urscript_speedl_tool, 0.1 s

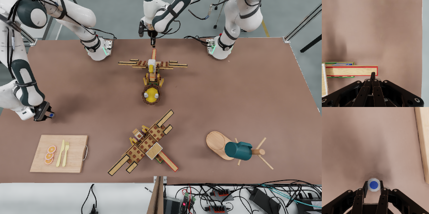R -824 909 273, 1 100 1, -20 1 -98, 35. L -71 833 834, 0 100 0, 6 0 100, 0. Camera 939, -2 94 34, 100 2 0

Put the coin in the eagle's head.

speedl(in_tool([0.130, -0.047, -0.070, 0.08, 0.02, -0.35]), a=5) # right
rq_move(255) # right
speedl(in_tool([0.000, 0.000, 0.000, 0.00, 0.00, 0.00]), a=5) # left
rq_move(255) # left
